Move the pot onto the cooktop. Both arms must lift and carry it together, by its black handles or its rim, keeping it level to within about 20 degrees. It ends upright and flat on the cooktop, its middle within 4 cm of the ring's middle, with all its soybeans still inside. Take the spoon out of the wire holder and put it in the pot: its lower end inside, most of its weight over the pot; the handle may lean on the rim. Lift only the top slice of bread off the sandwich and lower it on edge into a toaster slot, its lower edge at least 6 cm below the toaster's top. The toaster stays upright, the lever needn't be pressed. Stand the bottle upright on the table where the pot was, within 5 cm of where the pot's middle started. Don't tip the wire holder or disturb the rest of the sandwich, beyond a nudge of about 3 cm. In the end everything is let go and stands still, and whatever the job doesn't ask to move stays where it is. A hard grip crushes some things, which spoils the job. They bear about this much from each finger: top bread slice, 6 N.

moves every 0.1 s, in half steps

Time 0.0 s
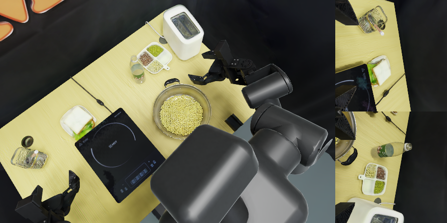C574 R526689357432558544553498585108e604677263 L400689249462558572589503545108e484679162

L498508513500498500500
L496514526500494500500
L496524549501490498500
L496530564502488497500
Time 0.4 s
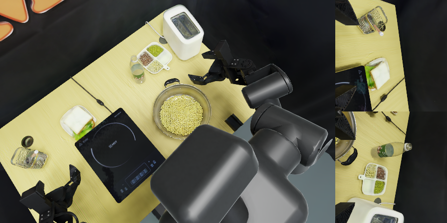C574 R526689357432558544553498585108e604677263 L398692254457558569586503550108e484681167

L499530566504490498500
L496530564503490500500e497514545
L496532566501490498500e494512545
L496534571502490497500
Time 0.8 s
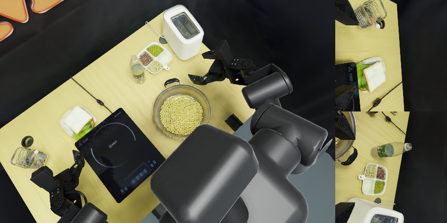C574 R526689357432558544553498585108e604677263 L397698265452557566582503557108e484684176

L499522549502494497500
L498520548501494498500
L490526555501488498500
L497534572502488497500e496506549
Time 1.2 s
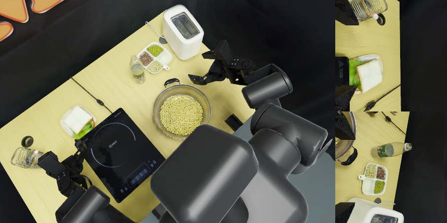C574 R526689357432558544553498585108e604677263 L395705277448558563577501564108e485686187

L499520546501494498500e486502519
L497522542497494493500
L490530552497490488500
L498528560499492487500e470500555
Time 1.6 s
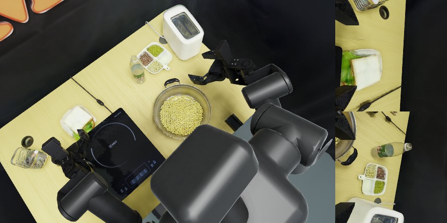C574 R526689357432558544553498585108e604677263 L394711286447562559573497568108e481686196

L494532553494492481500
L491542553490492473500
L487522542494494481500
L488524541495494479500
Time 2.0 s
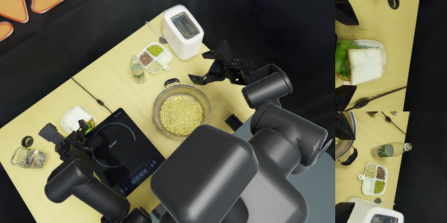C574 R526689357432558544553498585108e604677263 L394718296455572553568490572108e471684207

L494534543493492475500
L489526539492494480500
L491522533495496484500
L493520530496496485500
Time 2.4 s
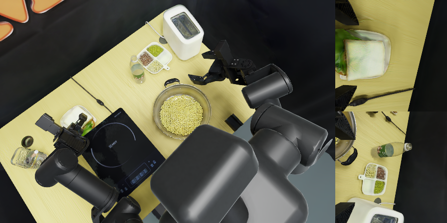C574 R526689357432558544553498585108e604677263 L393723302463580548564485575108e463681215

L494516525496496485500
L495510521497496488500
L495508516499496492500
L498508513499498494500
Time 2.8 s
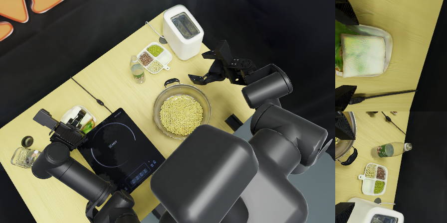C574 R526689357432558544553498585108e604677263 L392727306469584544561481577108e458677220

L499506512499498494500
L498504513499498494500e475490497
L496506512499498494500e472490494
L494510505
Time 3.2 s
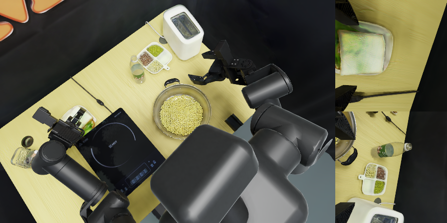C574 R526689357432558544553498585108e604677263 L392728308472586544559480578108e454676220

L499506509498500496500
L499502504
L498498503e489496495
Le491500491
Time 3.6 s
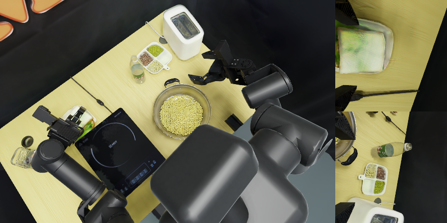C574 R526689357432558544553498585108e604677263 L392729309474586543558479578108e452675221

L497500498
hold
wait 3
L495510504
L491524506
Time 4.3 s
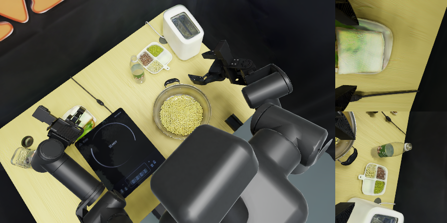C574 R526689357432558544553498585108e604677263 L391729310474586543558479578108e452674220

L484540505
L483548507e466488483
L485546507e467488484
L488542499
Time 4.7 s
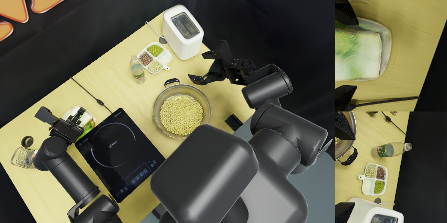C574 R526689357432558544553498585108e604677263 L388738312473586543558479578108e446672218

L496532505
L495526504498500503500
L501518506495500504500
L509512509492500504500e489492505
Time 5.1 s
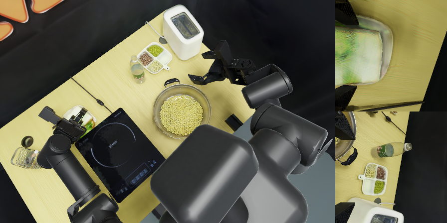C574 R526689357432558544553498585108e604677263 L388743313472587541559481579108e446671219

L509508511490500507500e490490507
L500512500486502512500
L500510500486502512500
L502510501485500511500
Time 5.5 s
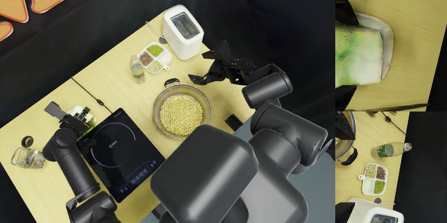C574 R526689357432558544553498585108e604677263 L388744313465588533560494580108e445670222

L502508501487500508500
L502508501491500506500e490488510
L500504500495500504495e489492502
L498504496498500503495
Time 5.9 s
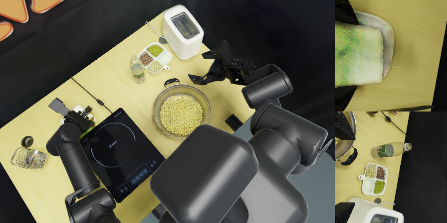C574 R526689357432558544553498585108e604677263 L389745314462588529560500580107e444668224

L497502498499500502495
L498502496499500502495
L498502496498500499495
L500502497498500499495
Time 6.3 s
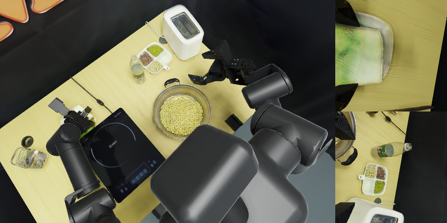C574 R526689357432558544553498585108e604677263 L388745314462588528560500580102e444668224

L500502497500500500495
hold
hold
hold
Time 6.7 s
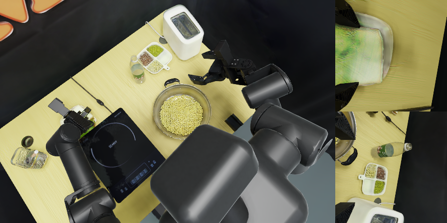C574 R526689357432558544553498585108e604677263 L388745313462588529560500580099e444668224

hold
L500498500
L500494500
L500480500
L500466500
L499446502e483492490
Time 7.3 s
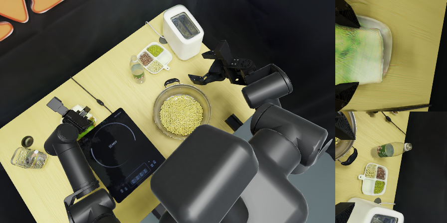C574 R526689357432558544553498585108e604677263 L389741313463588528560500580098e444668223

L499434502e480490490
L492440501
L495452506
L495474504
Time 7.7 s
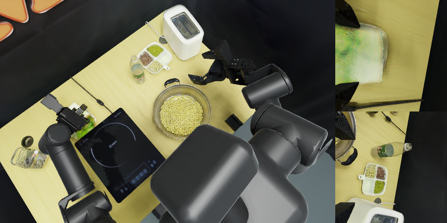C574 R526689357432558544553498585108e604677263 L389732313462588528560500580098e441667222

L496486505
L498494503
L498494503
L499494504
L498494503
L498494503
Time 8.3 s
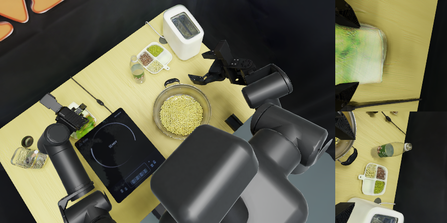C574 R526689357432558544553498585108e604677263 L388731313462588528560500580098e441667222

L499496502
hold
hold
hold
hold
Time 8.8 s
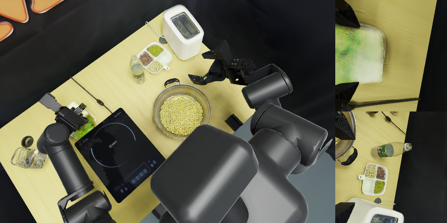C574 R526689357432558544553498585108e604677263 L388731313462588528560500580098e441667222

R493498500499498502460 L506494505503504502500
R487494498499498502460 L511488508506506505500
R471488496498494503460 L522478514512514511500
R457482494496490505460 L533468519518520516500
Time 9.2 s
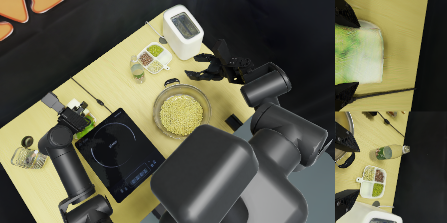C574 R522688357430558541551501586067e603677266 L391726316460583538566498575098e442669218

R441476492495488506460 L541462522523522519500
R433472491494486508468 L542462523523524519500e493516431
R455480494495490506481e492502546 L529480511513514509500e489504457
R456480495496490505492e490500545 L525480510512514511500
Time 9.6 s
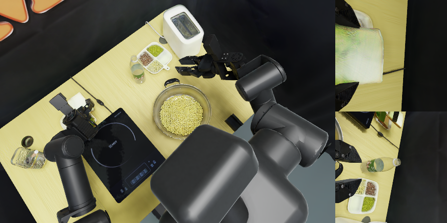C574 R511684355424556533544507590032e599679276 L398718321457572554575495566098e441672207

R448478497495490506500 L532466521520520517500
R454478496497490508500 L528478513515516511500
R452478495495490506500 L532480511513516509500
R441478492494488505500 L535466520519520514500
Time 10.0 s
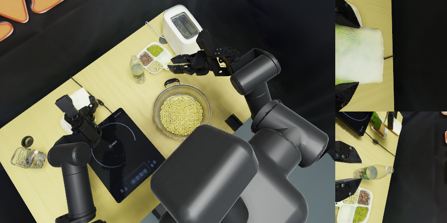C574 R504681354421555527539511591031e595680283 L402713324458563566582495557098e440673201

R453478493496490505500 L528478513513514512500
R453478493496490505500 L529482511513514512500
R441476492494488508500e470496545 L536466521519520514500
R455480494497490508500e483494534 L529480514513514509500
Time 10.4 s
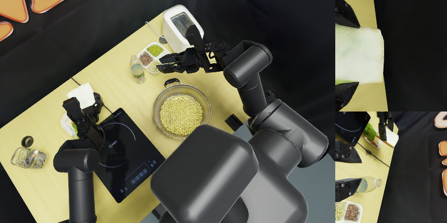C574 R492677351416552518530517594031e588680291 L408705328462549578589497545098e440672195

R458480499496492505500 L528480513515514511500
R443476493494488505500 L535466520521520515500
R455478494496490505500 L529480511512516511500
R453480493495490506500 L531480512512516511500
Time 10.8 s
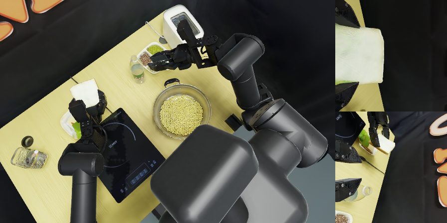C574 R483673351413549510523521595031e582679298 L414699332468536588594501534098e440672191

R441478489494488508500 L535466520520520517500e509506487
R454482492495492506500 L528480513513514509500e511508491
R453478490495490506500 L529486511513514507500
R441476489493486507500e470484538 L532466521519520514500
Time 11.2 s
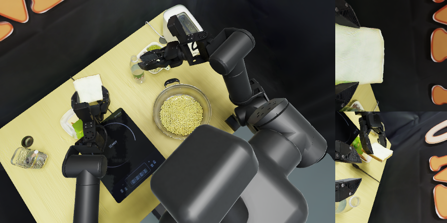C574 R473669348411545501515526595031e575677303 L421691336477521595597506522098e440673190

R454480492495490506500e483486530 L525482513513514512500
R457480501496492505500 L525482513513514512500
R443476493495488506500 L532466521519520514500
R456480493496490505500 L524478515513514509500
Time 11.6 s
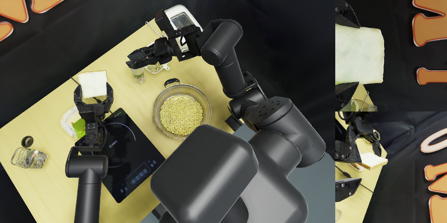C574 R463665348409541494507529595031e570675309 L426686339487508599598513512098e440673190

R457482491495492506500 L522480514513512509500
R454480492495490506500 L529472518516516512500
R454480489495490506500e484482528 L526476519515514511500
R465484494496494505500e494482525 L521478515513512509500
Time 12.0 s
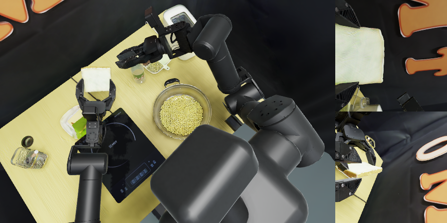C574 R455662345408537487500533595031e566672312 L431681342495498600598519505098e441673193

R478492504499496502500 L519482511510512510500
R481492499499496502500 L515486511509510509500
R484492498 L513488509508506506500e509506514
R485494497499496502500 L513492507506506505500e511506513
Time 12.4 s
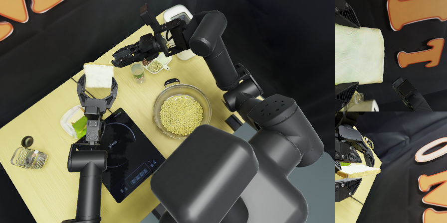C574 R451660346408536485497534594031e564670315 L435677344503491600597525499098e441673196

R488496496e507488515 L509494504503504502500
R491496499e511488515 L505496504503502502500
R495498504500498500500 L506492505505504504500
R491496499 L508492506505506504500
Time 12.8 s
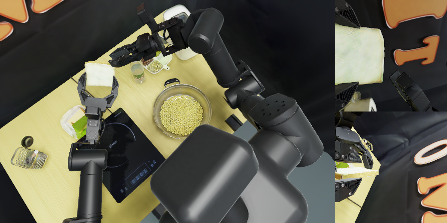C574 R449660345408535483495534594031e565669317 L436675345506488599596526497098e442674198

R491498499 L508494506505504504500
R494498498 L506498505
Re506496505 L504502501
Re508496506
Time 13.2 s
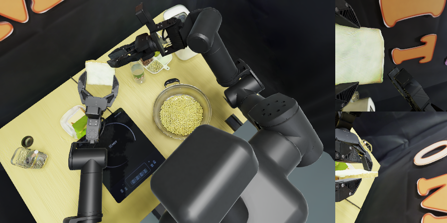C574 R448659345408535482495534594031e565668317 L436674346507486599596527497098e442674199

hold
hold
hold
hold
